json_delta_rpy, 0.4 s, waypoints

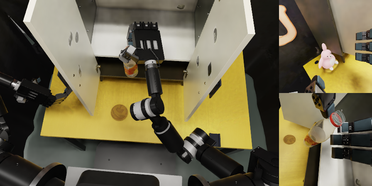R 506 50 520, 3 38 -93, -91 40 13, 17, tips -109 -69 128, -104 -104 123, -67 -107 122, -46 -126 115. L 429 438 307, 94 1 -34, 2 -100 2, 114, tips -112 41 144, -161 174 130, -137 198 129, -109 215 122. Camera -3 -41 1382, 35 3 -94, 8 -100 0

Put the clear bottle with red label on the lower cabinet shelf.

{"right": {"position": {"x": -5.5, "y": -0.1, "z": 23.8}, "rotation": {"roll": 0.1, "pitch": -0.1, "yaw": 0.3}, "grip": 0.14, "thumb": {"thumb_x": 0.0, "thumb_y": 0.2, "thumb_z": 0.2}, "index": {"index_x": -0.4, "index_y": -0.5, "index_z": 0.1}, "middle": {"middle_x": 0.2, "middle_y": 0.3, "middle_z": -0.1}, "ring": {"ring_x": 0.3, "ring_y": 0.5, "ring_z": -0.3}}, "left": {"position": {"x": 0.0, "y": 0.1, "z": 0.1}, "thumb": {"thumb_x": 0.0, "thumb_y": 0.1, "thumb_z": 0.0}, "index": {"index_x": 0.4, "index_y": -0.4, "index_z": 0.2}, "ring": {"ring_x": 0.4, "ring_y": -0.5, "ring_z": 0.2}}}
